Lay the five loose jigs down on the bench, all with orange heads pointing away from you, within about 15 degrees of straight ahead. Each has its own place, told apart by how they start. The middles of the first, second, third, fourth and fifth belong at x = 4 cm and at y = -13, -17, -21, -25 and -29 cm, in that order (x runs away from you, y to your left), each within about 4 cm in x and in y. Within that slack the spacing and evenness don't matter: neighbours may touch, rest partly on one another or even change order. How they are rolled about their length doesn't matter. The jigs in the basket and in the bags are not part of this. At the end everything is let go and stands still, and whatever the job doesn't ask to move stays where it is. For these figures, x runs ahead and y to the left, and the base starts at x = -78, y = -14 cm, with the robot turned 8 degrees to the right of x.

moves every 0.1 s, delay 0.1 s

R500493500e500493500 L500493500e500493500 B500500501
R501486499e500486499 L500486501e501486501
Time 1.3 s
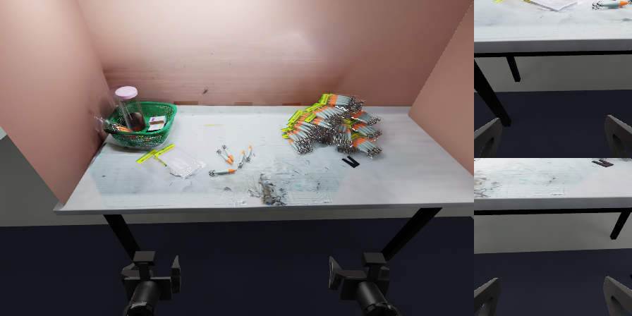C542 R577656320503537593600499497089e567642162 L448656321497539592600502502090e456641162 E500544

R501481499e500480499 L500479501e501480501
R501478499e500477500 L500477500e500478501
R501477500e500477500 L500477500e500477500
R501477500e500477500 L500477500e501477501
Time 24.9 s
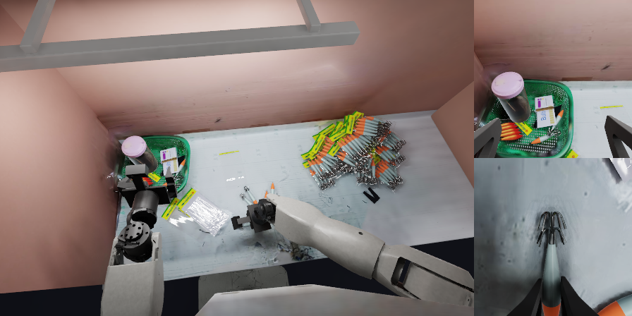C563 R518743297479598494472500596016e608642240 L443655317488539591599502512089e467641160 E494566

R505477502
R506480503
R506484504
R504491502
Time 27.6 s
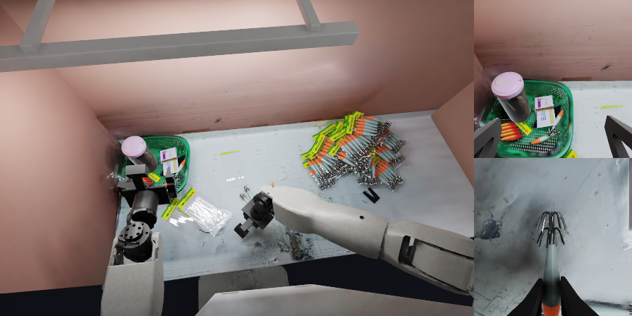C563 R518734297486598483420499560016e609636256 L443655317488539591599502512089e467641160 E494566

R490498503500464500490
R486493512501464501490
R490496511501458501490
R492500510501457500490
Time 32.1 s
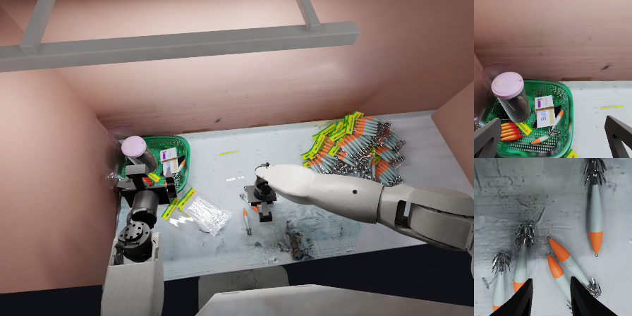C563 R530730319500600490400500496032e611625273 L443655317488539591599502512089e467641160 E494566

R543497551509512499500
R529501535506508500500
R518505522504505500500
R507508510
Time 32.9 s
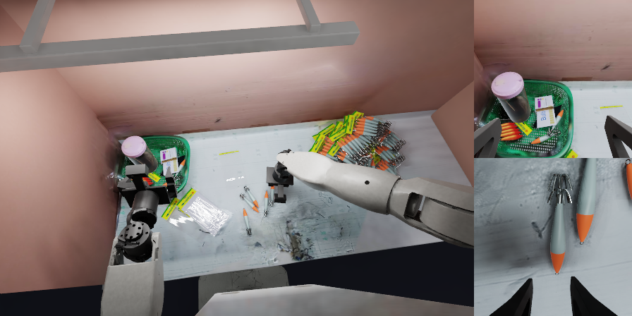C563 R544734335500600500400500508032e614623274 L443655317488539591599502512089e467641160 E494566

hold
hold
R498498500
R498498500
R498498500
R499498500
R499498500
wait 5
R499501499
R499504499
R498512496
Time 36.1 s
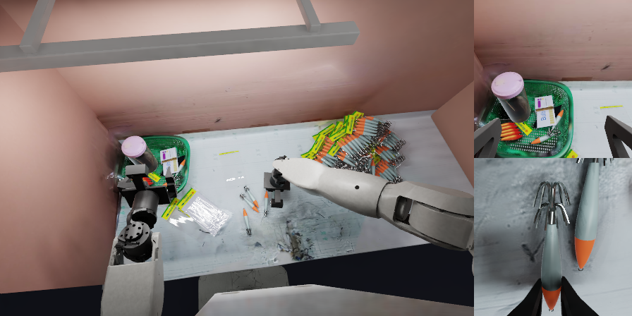C563 R542739332500600499400500508016e611626273 L443655317488539591599502512089e467641160 E494566

R502488504
R501493503
R500496503
R500496502
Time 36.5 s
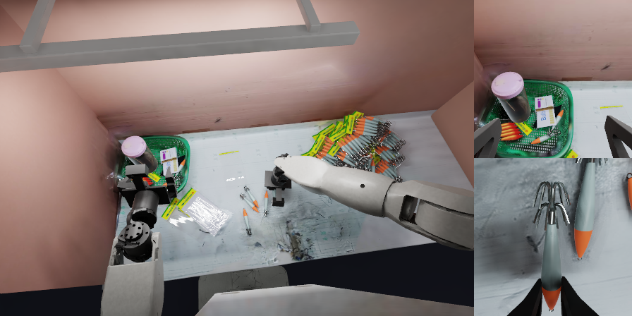C563 R543737333500600500400500508016e612625273 L443655317488539591599502512089e467641160 E494566

R500496502
R500496503
R500496502
R500496502
R500497501
R500498500
hold
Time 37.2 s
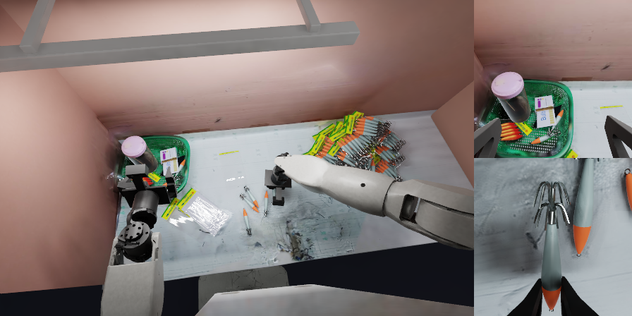C563 R543737333500600500400500508016e614624273 L443655317488539591599502512089e467641160 E494566

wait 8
R506498490500496499490
R511497481500492500490
R522498462500484500490
R532500450500479499490
R531508453499482499490
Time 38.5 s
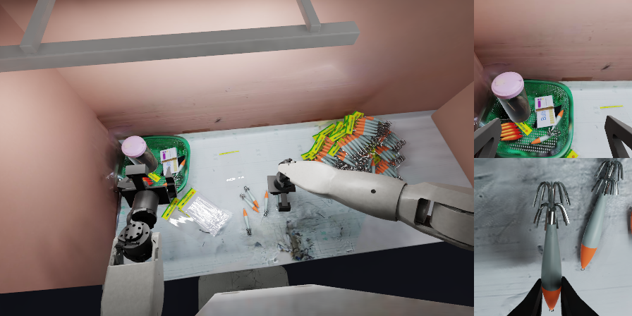C563 R548735322500600502401500488016e621622270 L443655317488539591599502512089e467641160 E494566

R524515465499488499490
R510515485500495500490
R501513495
R497509502
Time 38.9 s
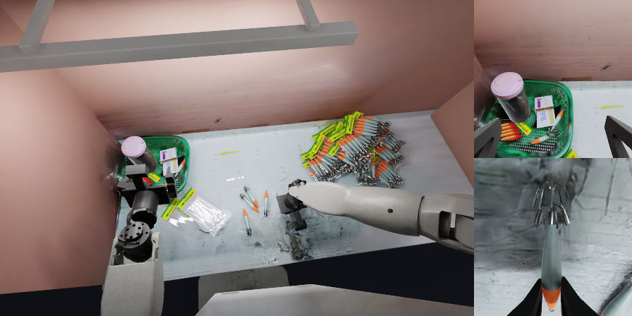C563 R555742312500600500402500478016e627620266 L443655317488539591599502512089e467641160 E494566

R497506501
R497504500
R498504500
R498503500
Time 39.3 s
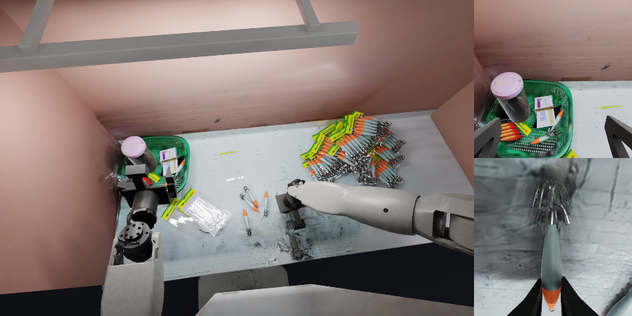C563 R554743313500600500402500478016e626621267 L443655317488539591599502512089e467641160 E494566

R498502500
R498501499500500500519
R498501499500500500519e497503496
R498501498500500500517e498503495
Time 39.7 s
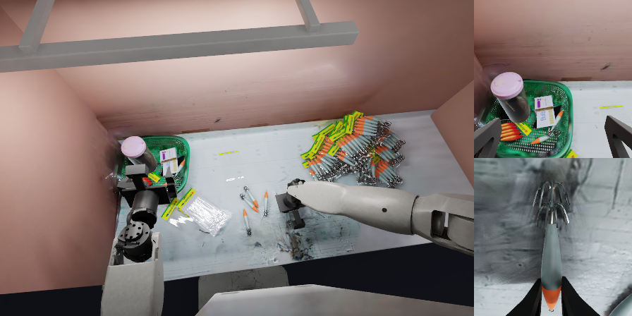C563 R554744314500600501402500478031e625621267 L443655317488539591599502512089e467641160 E494566

R498501496
R499500497
hold
hold
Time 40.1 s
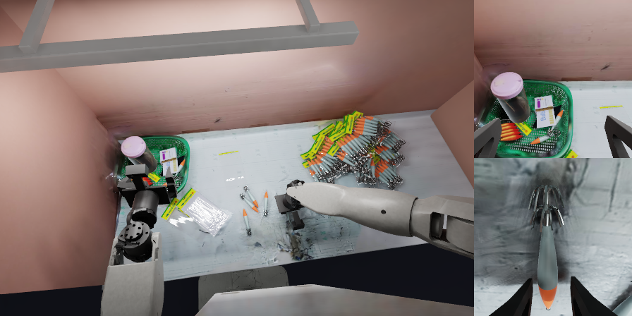C563 R554744313500600500402500478032e625622266 L443655317488539591599502512089e467641160 E494566

hold
hold
R500498501
R500498501
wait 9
R502492499
R506486497
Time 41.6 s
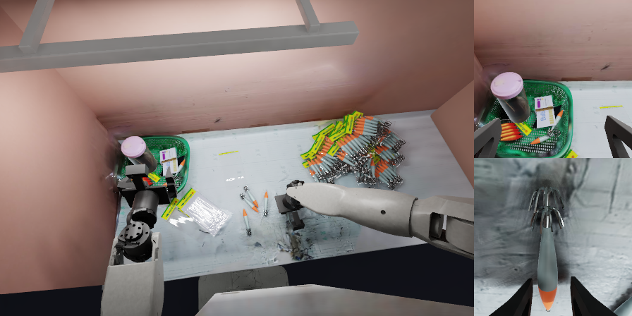C563 R554744313501600501402501478032e626622265 L443655317488539591599502512089e467641160 E494566

R502470498
R501458500500502500500
R477464509500511501500
R457476518501519501500
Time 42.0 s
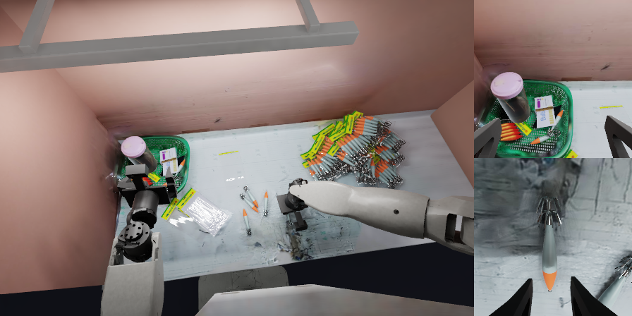C563 R554733312502600499401502484032e627621265 L443655317488539591599502512089e467641160 E494566

R444493518501520502500
R442503511500517503500
R465512501499510501500
R487515498499503500500
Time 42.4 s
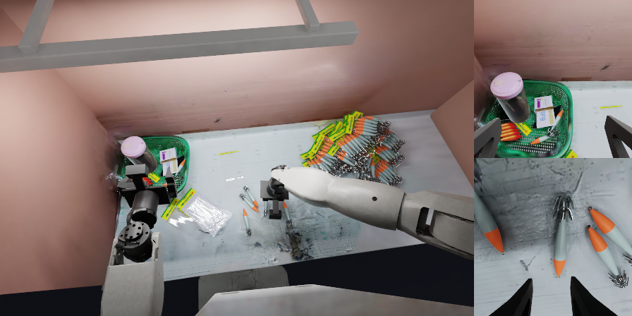C563 R533731320499600501400499507032e617625268 L443655317488539591599502512089e467641160 E494566

R501510499
R504506501
hold
hold
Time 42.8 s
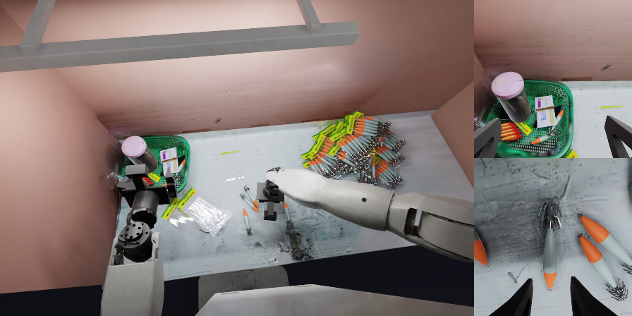C563 R535735320500600500400500508032e614627268 L443655317488539591599502512089e467641160 E494566

R499498499
R499498499
R499498499
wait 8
R500501500
R500504500
R500511499
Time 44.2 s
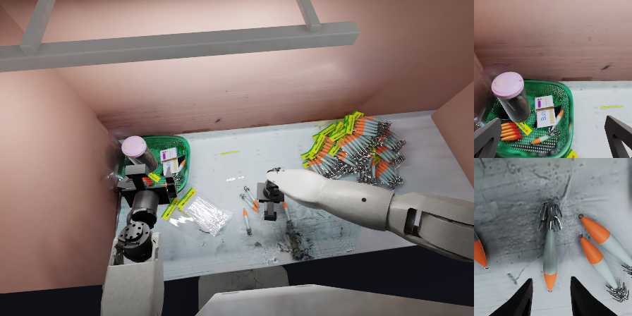C563 R534736320500600500400500508032e613628268 L443655317488539591599502512089e467641160 E494566

R500518498
R500520498
R498518498
R498511500
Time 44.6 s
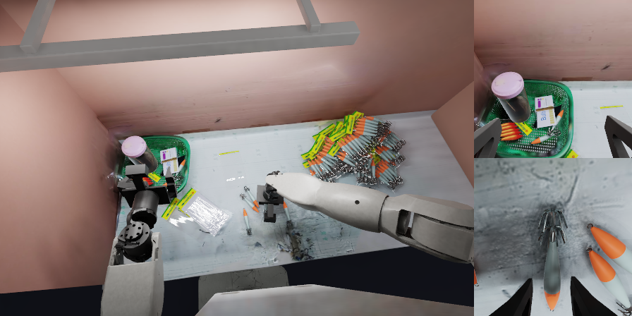C563 R535743319500600500400500508032e611629267 L443655317488539591599502512089e467641160 E494566

R498505500
R499500500500500500467
R500499500500500500467
R500499499500500500480
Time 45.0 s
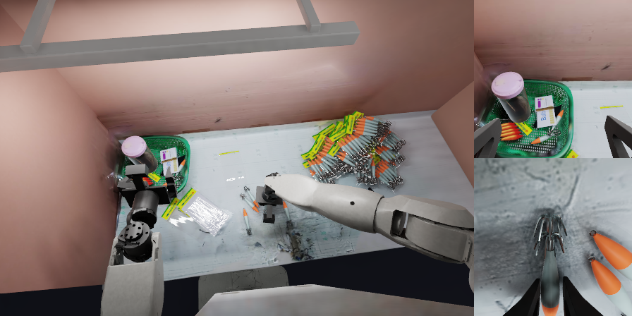C563 R534745319500600501400500509016e609630267 L443655317488539591599502512089e467641160 E494566

R499498500500500500485
R500499500500500500485
R500499500500500500485
R500494499
R500490500
R500482500
R501477501
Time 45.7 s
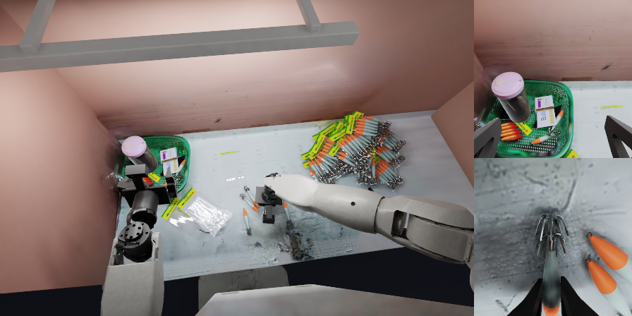C563 R534743318500600500400500508016e610630267 L443655317488539591599502512089e467641160 E494566

R502478503
R503483504
R503489504
R501492505
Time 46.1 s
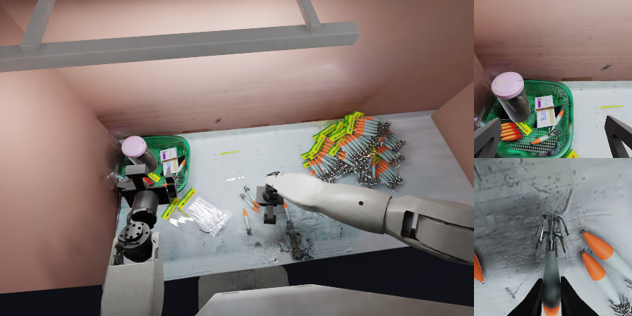C563 R534738317500600500400500508016e613628267 L443655317488539591599502512089e467641160 E494566

R501495505
R501495504
R501495504
R501495504
R501496504
R500497502
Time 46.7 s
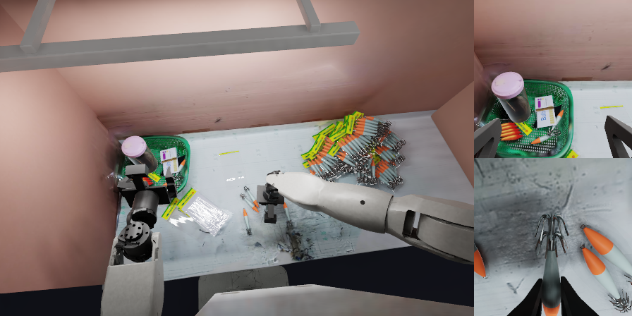C563 R534737318500600500400500508016e614628267 L443655317488539591599502512089e467641160 E494566

R500498501
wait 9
R505498495500496500490
R509497489500492500490
R520497478500484500490
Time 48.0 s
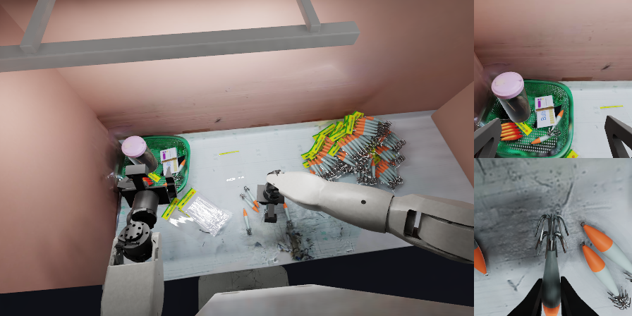C563 R535736317500600500400500504016e616627267 L443655317488539591599502512089e467641160 E494566

R528499470500478499490
R526506474499482499490
R520512484499488499490
R507512495500494500490
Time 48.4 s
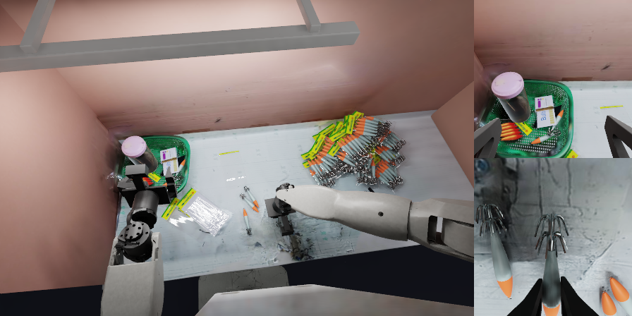C563 R544739306500600500402500480016e623624265 L443655317488539591599502512089e467641160 E494566

R500512499
R498509500
R497507498
R497505498
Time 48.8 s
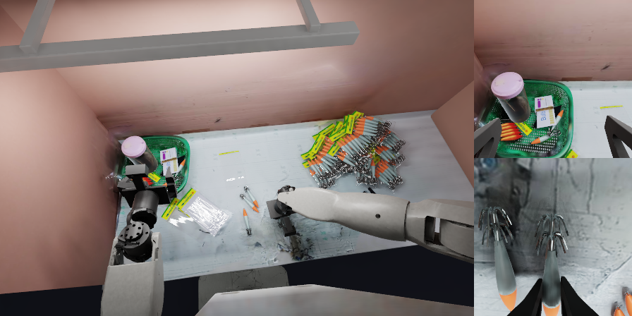C563 R545742307500600500402500478016e622624265 L443655317488539591599502512089e467641160 E494566

R499505498
R499503498
R498501498
R498501498500500500519
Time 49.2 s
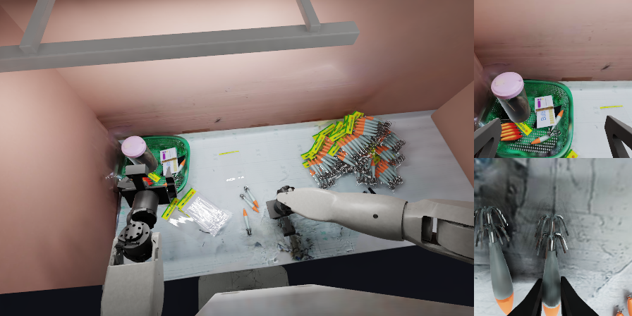C563 R545744308500600500402500478016e622625265 L443655317488539591599502512089e467641160 E494566

R498500498500500500519
R498500497500500500517
R499500498
hold
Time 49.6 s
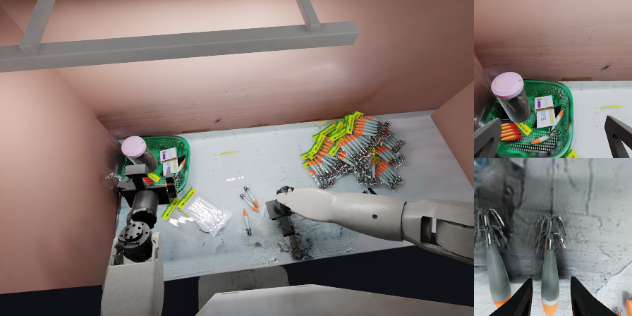C563 R544744307500600500402500478033e622625265 L443655317488539591599502512089e467641160 E494566

hold
hold
hold
hold
hold
hold
R499498500
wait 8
R503493498
R506487497
R506471498
R506459500
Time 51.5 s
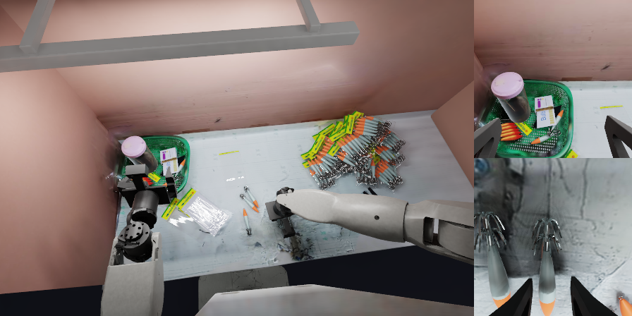C563 R545740305501600500403501478033e624624265 L443655317488539591599502512089e467641160 E494566

R500464504499505501487
R496475508498511500487
R491488509497523499492
R483495506495532500500
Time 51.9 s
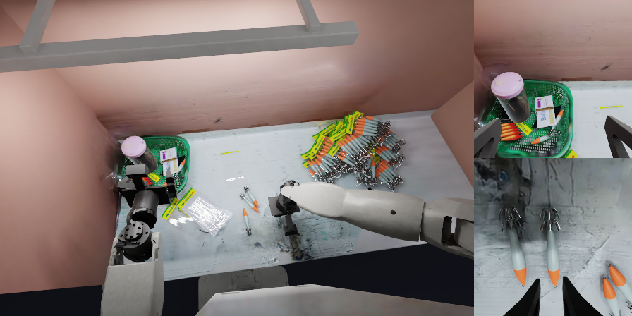C563 R544729308501600498400501496019e626623263 L443655317488539591599502512089e467641160 E494566

R476500502493539502500
R477503500492544503500
R479503500492546504500e481522476
R481503501492546504500e482522473
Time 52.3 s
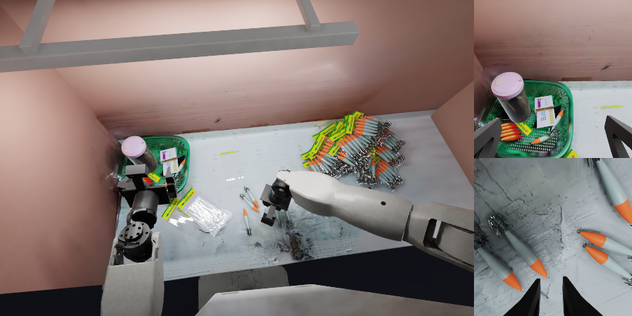C563 R535729312492599491416498555019e620629259 L443655317488539591599502512089e467641160 E494566

R480504498492547506500
R479504496493547507500
R478504496495546507500
R478503497496546508500
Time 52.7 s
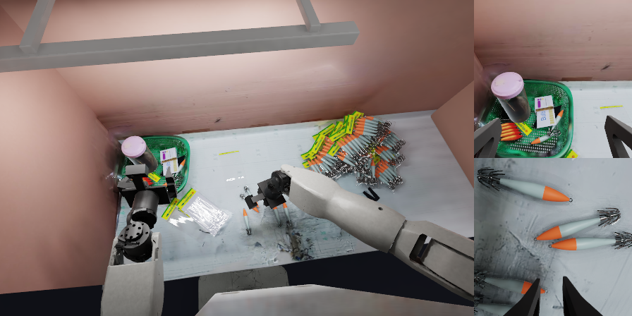C563 R528729316477597495471498596019e613637247 L443655317488539591599502512089e467641160 E494566

R476502497498546509500
R476503496499547509500
R473502496500549509500e445526430
R472501496500551510500e426524422
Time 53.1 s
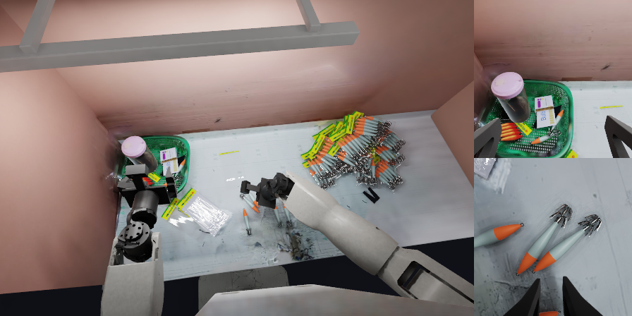C563 R523730320469594513528496596019e602645231 L443655317488539591599502512089e467641160 E494566

R473503494501546509500e420519426
R477504495501543508500e417512432
R484507494500533506500e430507447
R488509493500524504500e445502461
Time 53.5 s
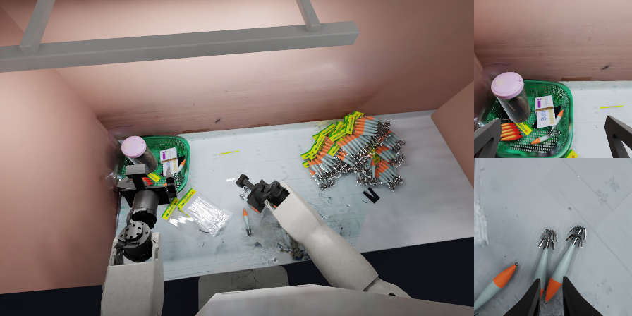C563 R517730321470591528562497579019e585650215 L443655317488539591599502512089e467641160 E494566

R491508492499515503500e463500475
R491506491498506502500
R497502496
R503499502
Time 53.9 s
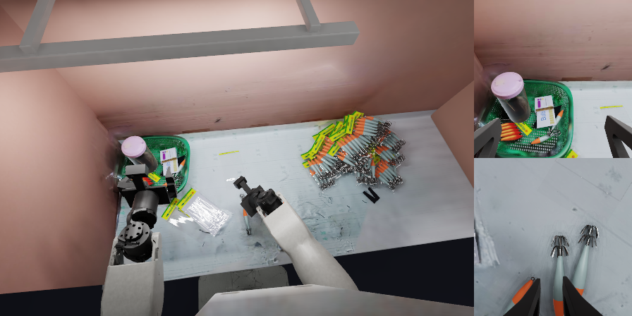C563 R513733318471591530572500570019e574651208 L443655317488539591599502512089e467641160 E494566

R503497504
R502497503
R501497503
R501497502
R501498502
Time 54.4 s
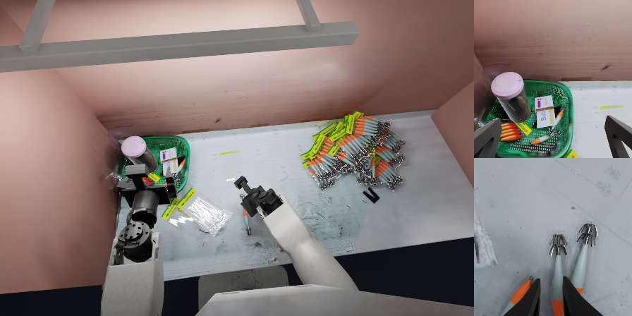C563 R514733318471591531572499570019e573651208 L443655317488539591599502512089e467641160 E494566

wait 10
R501502500
R502506501
R503508501
R502508501
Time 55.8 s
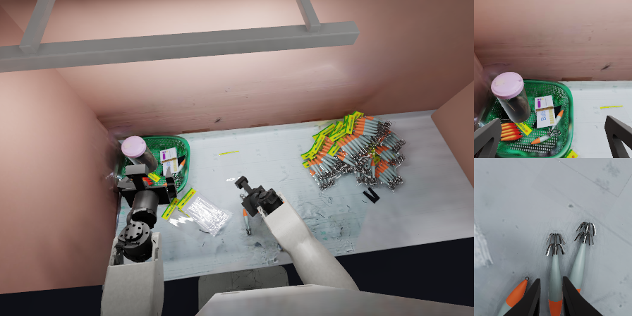C563 R515735319472591530572499569019e574651208 L443655317488539591599502512089e467641160 E494566

R500503501
hold
R498497500
R498497501
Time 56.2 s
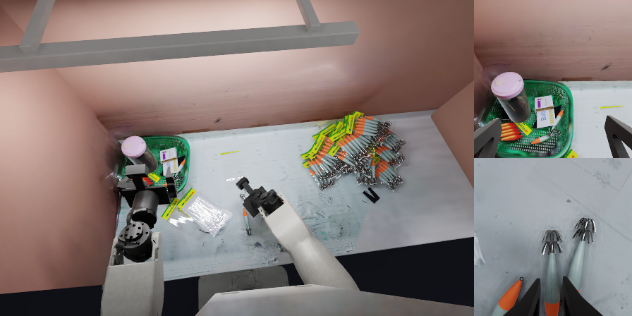C563 R516737319472591530572499569019e573651209 L443655317488539591599502512089e467641160 E494566

R498497501e495498498
R498498500e495498498
R498498499
R497498498
R498498499
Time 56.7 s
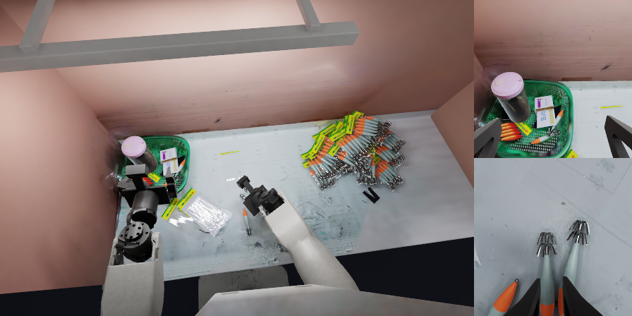C563 R516736320472591531572499569019e573651209 L443655317488539591599502512089e467641160 E494566

hold
hold
hold
hold
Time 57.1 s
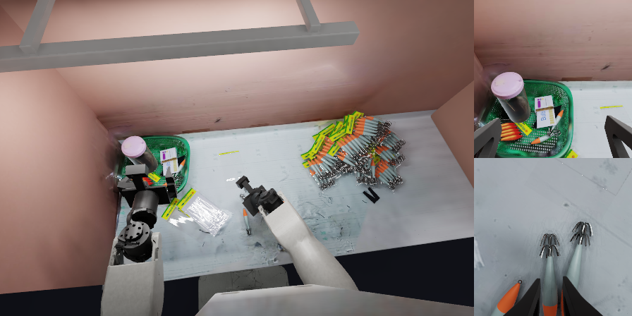C563 R515736320471591531572499569019e572651209 L443655317488539591599502512089e467641160 E494566

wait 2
R500501499
R500503499
R499510498
R499515498
R500517499
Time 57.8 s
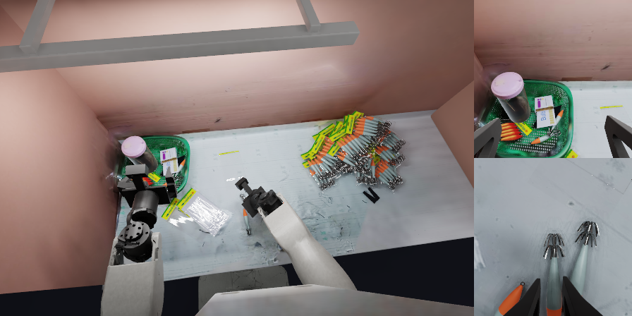C563 R515740318471591530572500570019e571651209 L443655317488539591599502512089e467641160 E494566

R501514501
R501508504
R503509500
R505507497499500499495
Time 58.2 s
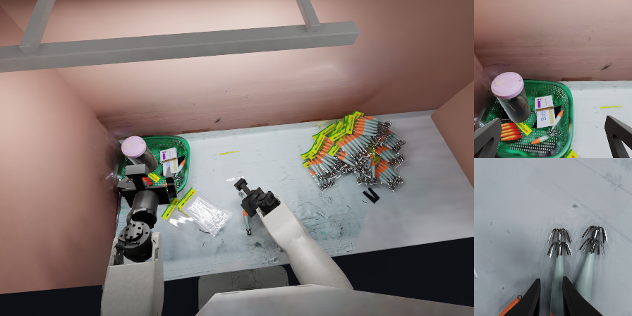C563 R513742321470590532572499570019e570651211 L443655317488539591599502512089e467641160 E494566

R506507495499500499495
R505507495499500499495
R505506495499500499495
R504506494498500499495
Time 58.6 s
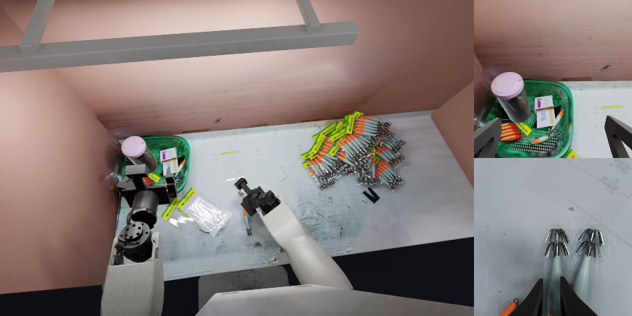C563 R514742321470589533572499570012e570651211 L443655317488539591599502512089e467641160 E494566

R504506494498500498495
R504506494498500499495
R503506493498500499495
R503506493498500499495
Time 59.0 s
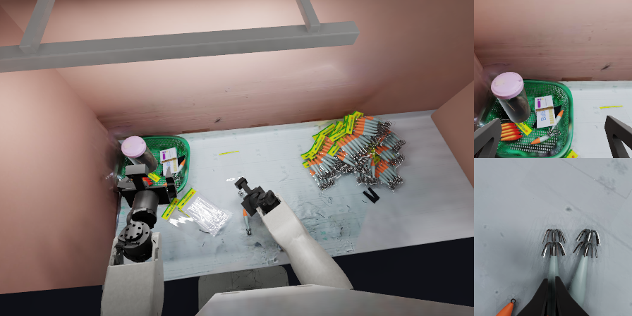C563 R513742321469589533572499570002e570651211 L443655317488539591599502512089e467641160 E494566

R504506494
R506505495
R506503497
R505499500
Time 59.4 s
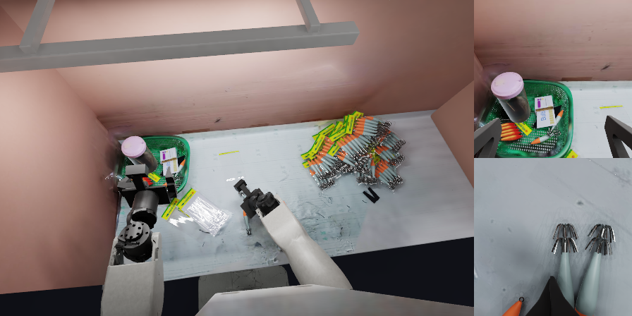C563 R513744319469590530571501570000e570651211 L443655317488539591599502512089e467641160 E494566

R505493501
R506488500
R507481498
R507476497e505497486
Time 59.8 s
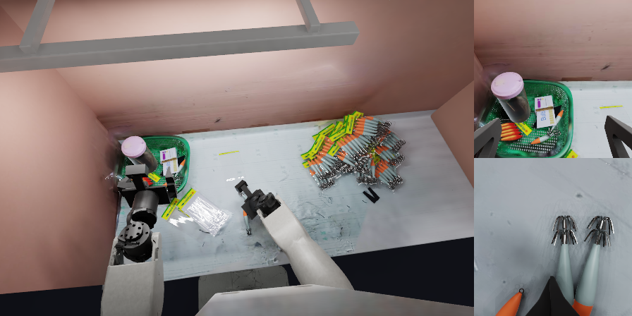C563 R515741318470591530572500570000e571651209 L443655317488539591599502512089e467641160 E494566

R506479498e503497487
R504483498
R501489499
R500493500
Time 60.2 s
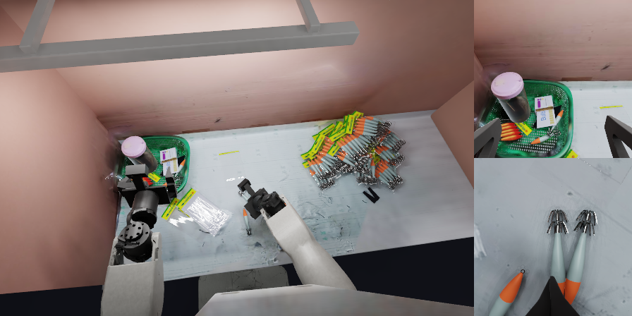C563 R516736317470591530572500569000e572651206 L443655317488539591599502512089e467641160 E494566

R502496501
R502496502
R502497501
R500498501
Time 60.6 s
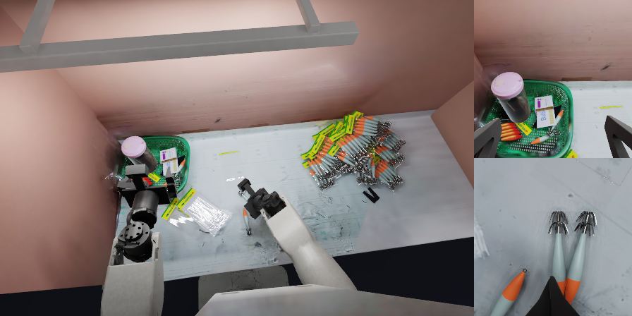C563 R517735317471591531572500569000e572651206 L443655317488539591599502512089e467641160 E494566

R500498501
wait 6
R500498500
hold
R498498502500500500526
R496498505500500500526
R491499510500500500519
R487499515
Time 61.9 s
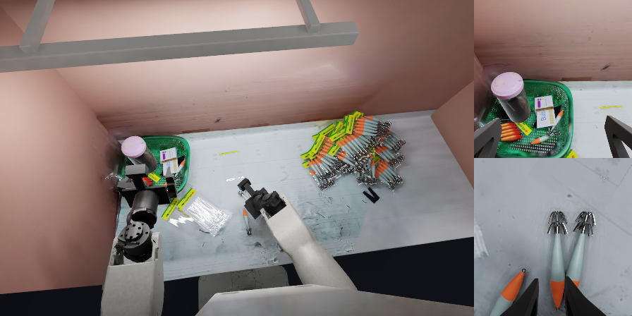C563 R517736318471591530572500570024e572651207 L443655317488539591599502512089e467641160 E494566

R486499515
R487500512
R493505507
R496508503
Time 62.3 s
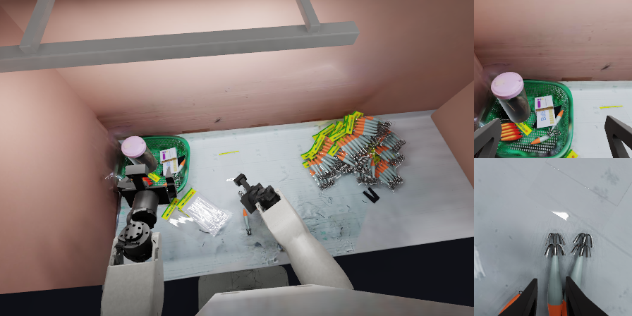C563 R513737322471591530572500570024e569651211 L443655317488539591599502512089e467641160 E494566

R497506501
R497504501
R497501502
R498499502
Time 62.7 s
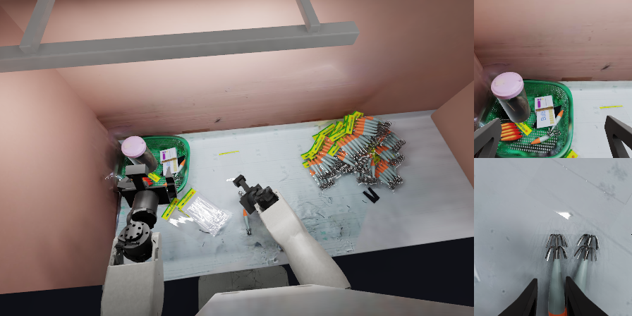C563 R512740322471591530572500570024e568651212 L443655317488539591599502512089e467641160 E494566

R498498502
R497498501e494498499
R497498501e494498499
R496498500
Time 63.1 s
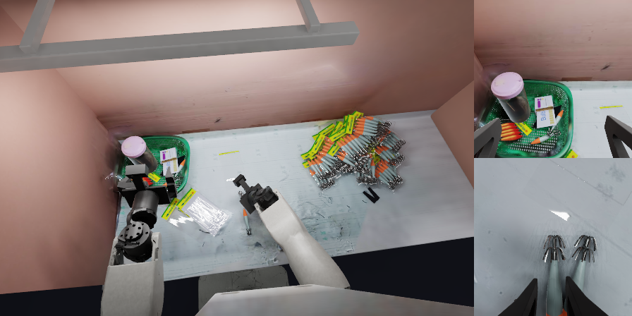C563 R513739323472591531572499569024e567651212 L443655317488539591599502512089e467641160 E494566

R498499499
hold
hold
hold
R499498500
